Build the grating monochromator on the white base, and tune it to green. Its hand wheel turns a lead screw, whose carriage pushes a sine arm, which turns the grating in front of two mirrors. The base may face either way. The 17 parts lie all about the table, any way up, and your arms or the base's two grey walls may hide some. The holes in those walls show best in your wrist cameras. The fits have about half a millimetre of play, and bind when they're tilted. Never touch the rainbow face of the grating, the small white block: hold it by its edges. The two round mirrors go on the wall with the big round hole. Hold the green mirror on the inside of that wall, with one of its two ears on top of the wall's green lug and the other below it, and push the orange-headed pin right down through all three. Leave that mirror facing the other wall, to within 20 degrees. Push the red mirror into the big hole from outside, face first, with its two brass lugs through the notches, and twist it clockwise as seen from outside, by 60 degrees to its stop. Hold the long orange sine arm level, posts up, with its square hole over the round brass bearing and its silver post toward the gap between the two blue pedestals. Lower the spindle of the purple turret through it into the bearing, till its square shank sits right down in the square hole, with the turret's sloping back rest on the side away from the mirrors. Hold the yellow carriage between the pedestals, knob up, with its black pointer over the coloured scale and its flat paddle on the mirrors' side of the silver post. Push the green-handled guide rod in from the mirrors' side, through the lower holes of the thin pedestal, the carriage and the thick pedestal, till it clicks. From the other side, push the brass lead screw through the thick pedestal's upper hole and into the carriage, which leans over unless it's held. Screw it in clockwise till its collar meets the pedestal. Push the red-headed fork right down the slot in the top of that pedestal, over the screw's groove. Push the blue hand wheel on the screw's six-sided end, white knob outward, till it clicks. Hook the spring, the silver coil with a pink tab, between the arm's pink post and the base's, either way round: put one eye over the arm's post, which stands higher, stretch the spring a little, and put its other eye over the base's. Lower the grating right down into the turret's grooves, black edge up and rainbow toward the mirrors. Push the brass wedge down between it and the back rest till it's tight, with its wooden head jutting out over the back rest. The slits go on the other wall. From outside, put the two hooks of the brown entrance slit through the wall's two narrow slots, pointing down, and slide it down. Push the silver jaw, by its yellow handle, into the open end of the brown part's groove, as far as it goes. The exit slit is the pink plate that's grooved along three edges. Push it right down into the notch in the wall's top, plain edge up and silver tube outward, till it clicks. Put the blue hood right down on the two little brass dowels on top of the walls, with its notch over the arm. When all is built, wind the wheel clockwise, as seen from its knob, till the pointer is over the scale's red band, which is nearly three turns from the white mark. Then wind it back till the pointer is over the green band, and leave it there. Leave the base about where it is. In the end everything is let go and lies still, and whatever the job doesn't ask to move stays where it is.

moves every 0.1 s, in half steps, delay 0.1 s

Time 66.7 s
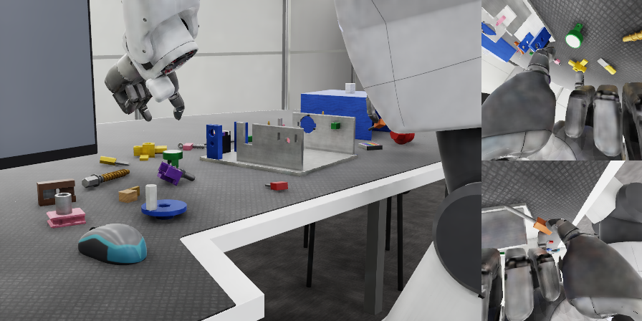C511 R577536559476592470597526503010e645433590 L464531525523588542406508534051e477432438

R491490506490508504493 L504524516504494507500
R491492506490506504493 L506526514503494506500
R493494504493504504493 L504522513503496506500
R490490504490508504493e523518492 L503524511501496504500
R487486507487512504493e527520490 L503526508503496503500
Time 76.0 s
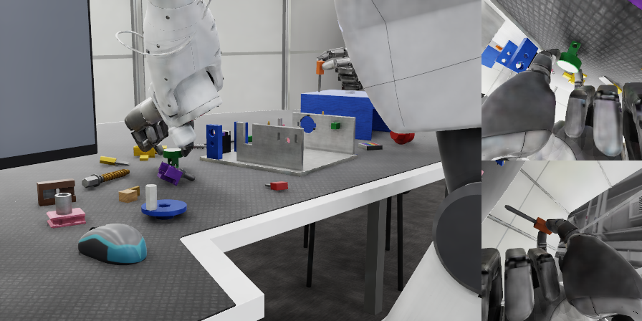C511 R547505583407516466535500406010e660461582 L467549536513587547404499528037e477452447

R504504487 L497480500
R503504489499500501493 L500480500
R504506487497502500493 L503476500
R506506486e510512490 L503472500501498499490
R506506486e511514489 L501472499
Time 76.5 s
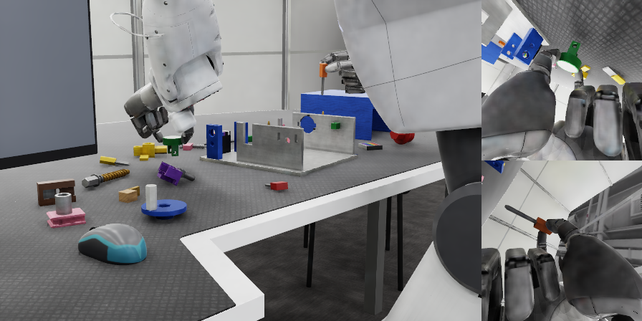C511 R548506579407515467533498406010e660462582 L467542536513587547404500527037e476448444

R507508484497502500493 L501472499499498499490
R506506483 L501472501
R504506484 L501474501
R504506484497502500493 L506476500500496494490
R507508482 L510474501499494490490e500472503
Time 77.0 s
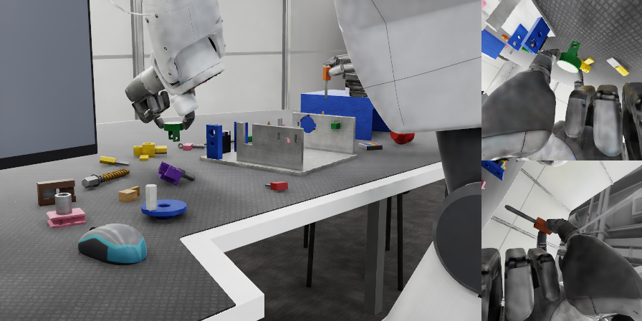C511 R550508575406514468532497405010e662464580 L468535536514587547403501526037e476443441

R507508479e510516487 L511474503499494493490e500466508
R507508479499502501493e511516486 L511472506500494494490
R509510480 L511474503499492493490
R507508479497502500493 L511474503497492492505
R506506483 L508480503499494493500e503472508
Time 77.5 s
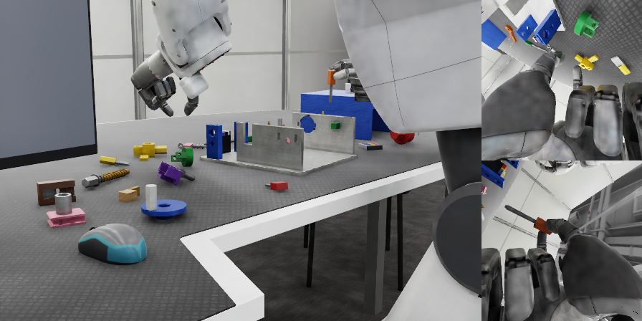C511 R552510570406513469530495405010e663467578 L471529537517587547402509519022e476438441

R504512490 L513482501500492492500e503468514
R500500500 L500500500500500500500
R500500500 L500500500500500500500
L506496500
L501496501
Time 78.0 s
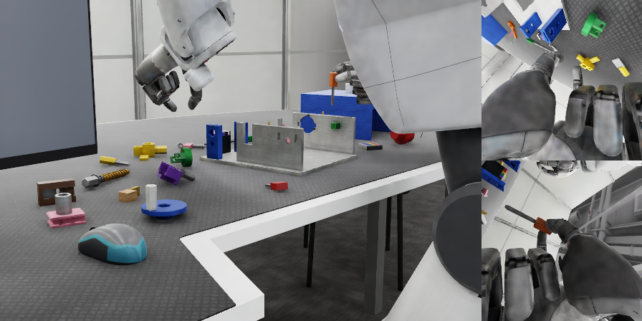C511 R552511569406513470530495405010e663468577 L473526537519586547402513516023e477434443

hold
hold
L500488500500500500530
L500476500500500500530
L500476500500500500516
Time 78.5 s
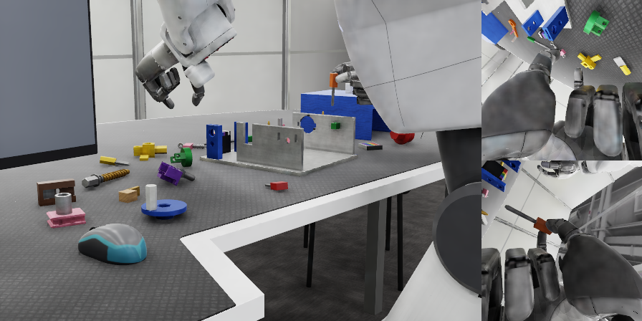C511 R553511569406513470530495405010e663468577 L473524537519586547402513515044e477433443

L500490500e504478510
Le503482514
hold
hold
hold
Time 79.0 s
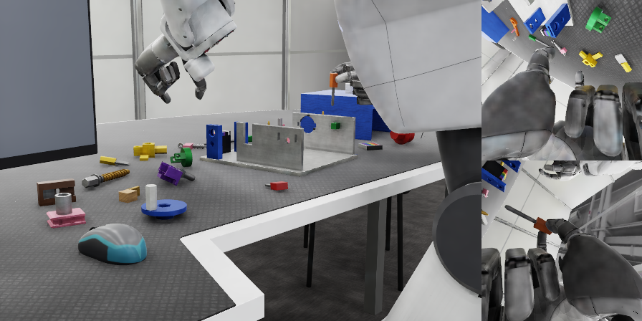C511 R553511569406513470530495405010e663468577 L473522537519586547402513515052e477430444

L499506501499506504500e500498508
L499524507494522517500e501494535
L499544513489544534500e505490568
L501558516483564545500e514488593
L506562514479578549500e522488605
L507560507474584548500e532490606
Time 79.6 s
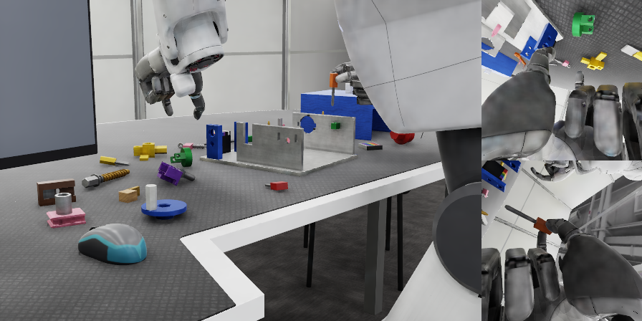C511 R553511569406513470530495405010e663468577 L472532539509594533415490551052e479428458

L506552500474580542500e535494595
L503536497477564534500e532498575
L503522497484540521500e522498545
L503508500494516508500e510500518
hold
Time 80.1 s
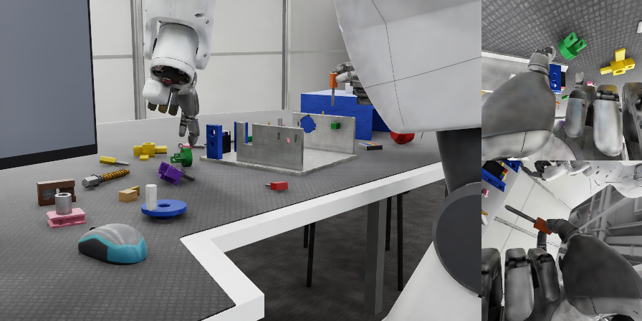C511 R553511569406513470530495405010e663468577 L471542539493599514459484590052e486426477

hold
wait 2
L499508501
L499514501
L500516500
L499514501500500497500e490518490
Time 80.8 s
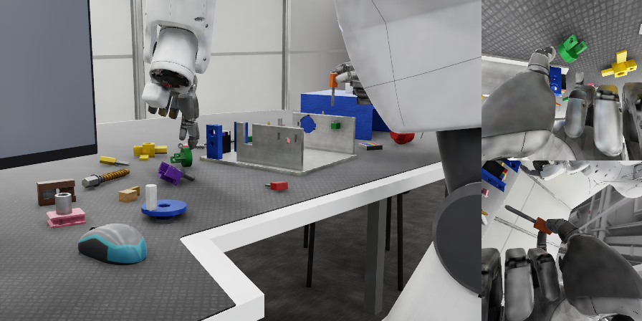C511 R553511569406513470530495405010e663468577 L471544539492599514460484590052e486428478

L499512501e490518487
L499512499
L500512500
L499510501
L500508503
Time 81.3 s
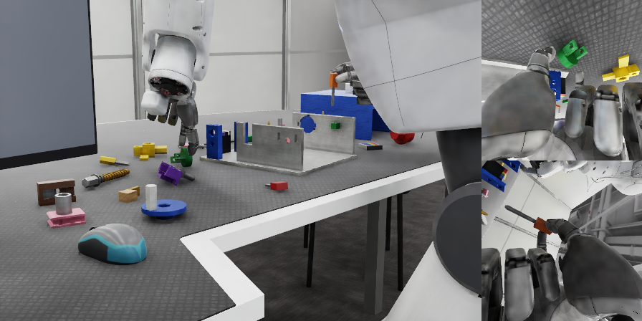C511 R553511569406513470530495405010e663468577 L471547539493599514459484590052e485432477

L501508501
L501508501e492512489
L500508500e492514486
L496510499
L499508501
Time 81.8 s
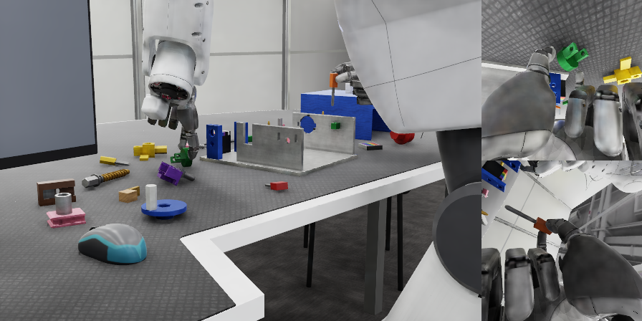C511 R553511569406513470530495405010e663468577 L471549539493599514460484590052e484434476

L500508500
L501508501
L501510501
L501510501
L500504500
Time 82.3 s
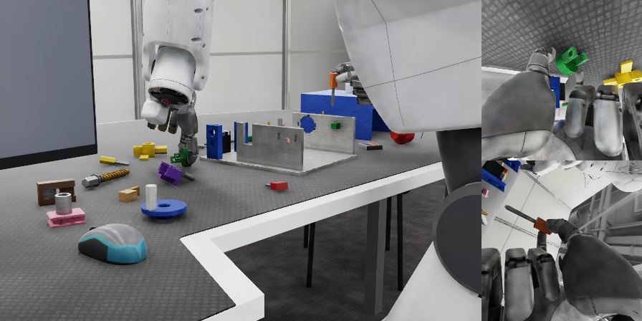C511 R553511569406513470530495405010e663468577 L471552539493599514460484590052e484436476

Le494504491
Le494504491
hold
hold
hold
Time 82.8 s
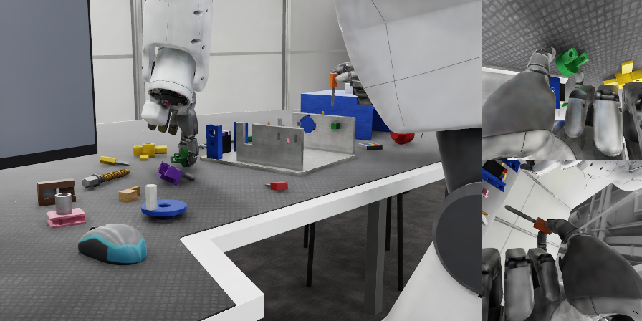C511 R553511569406513470530495405010e663468577 L471552539493599514460484590052e484437476

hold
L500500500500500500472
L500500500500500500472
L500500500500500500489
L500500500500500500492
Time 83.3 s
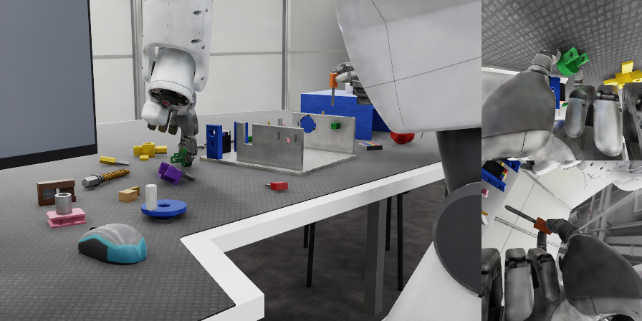C511 R553511569406513470530495405010e663468577 L471552540493599514460484590037e484437475

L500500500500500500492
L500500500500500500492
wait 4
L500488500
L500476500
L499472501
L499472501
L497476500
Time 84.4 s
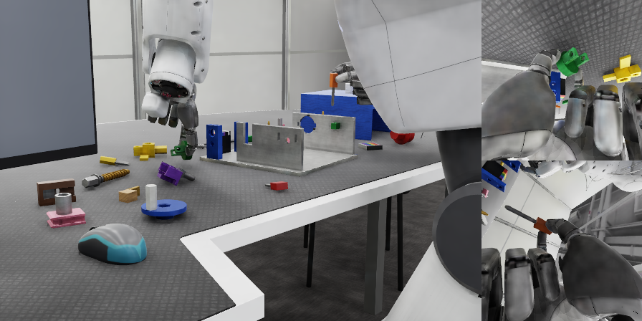C511 R553511569406513470530495405010e663468577 L471548540493599514460484590037e483433474

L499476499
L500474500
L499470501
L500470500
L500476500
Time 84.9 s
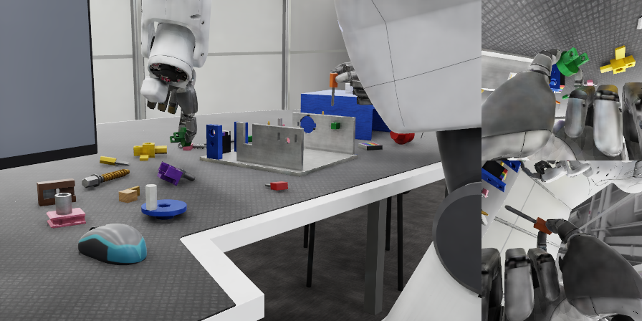C511 R553511569406513470530495405010e663468577 L471541540493599514460484590037e484428472

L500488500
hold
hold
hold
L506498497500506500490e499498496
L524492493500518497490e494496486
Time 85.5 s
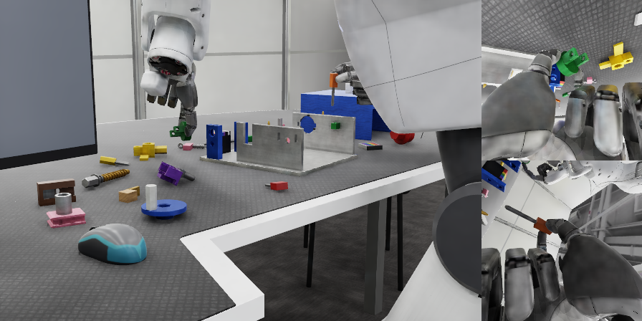C511 R553511569406513470530495405010e663468577 L471538539493599514460484591037e484425471

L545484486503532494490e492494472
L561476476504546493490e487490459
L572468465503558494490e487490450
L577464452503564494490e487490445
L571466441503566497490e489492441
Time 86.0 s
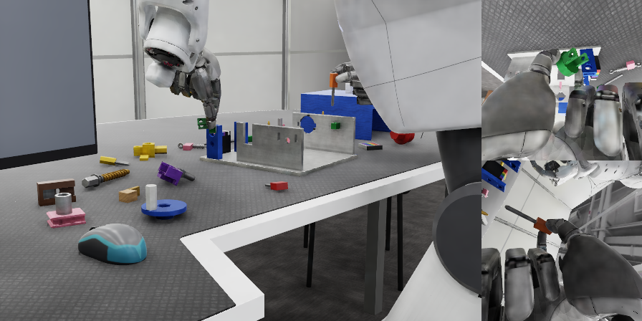C511 R553511569406513470530495405010e663468577 L486533532505599516499484599037e481424462

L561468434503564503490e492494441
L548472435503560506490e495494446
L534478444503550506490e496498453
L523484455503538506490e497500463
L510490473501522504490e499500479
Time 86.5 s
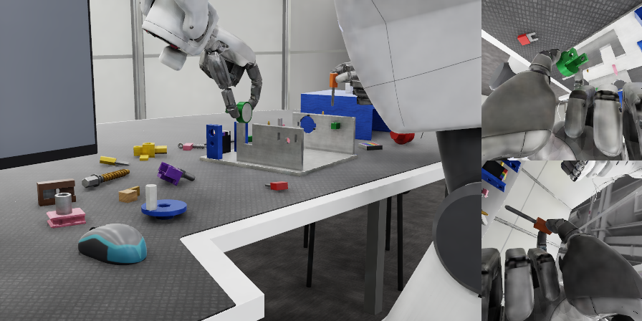C511 R553511569406513470530495405010e663468577 L498526517510599513551484584037e479422448

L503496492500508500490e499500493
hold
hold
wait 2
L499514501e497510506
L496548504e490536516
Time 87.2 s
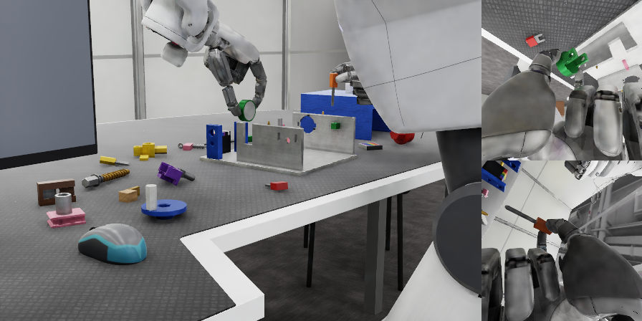C511 R553511569406513470530495405010e663468577 L499526515510599513557484581037e479424447

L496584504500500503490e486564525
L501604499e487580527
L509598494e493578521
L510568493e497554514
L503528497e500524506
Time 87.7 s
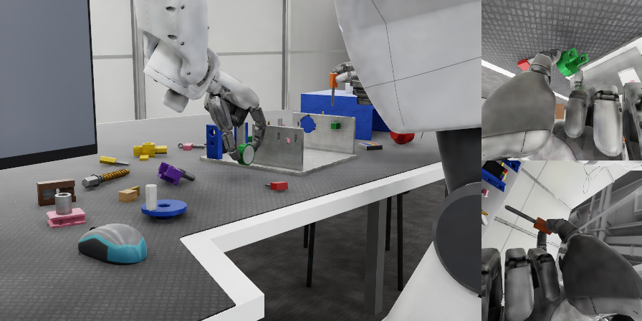C511 R553511569406513470530495405010e663468577 L499547515509599513557485581037e477438451

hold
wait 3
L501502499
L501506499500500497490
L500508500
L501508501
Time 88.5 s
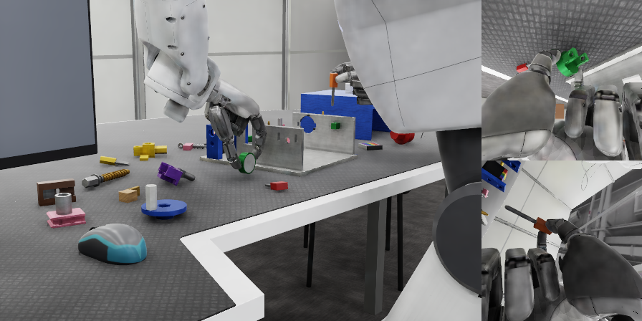C511 R553511569406513470530495405010e663468577 L499550514510599513557484581037e477441452

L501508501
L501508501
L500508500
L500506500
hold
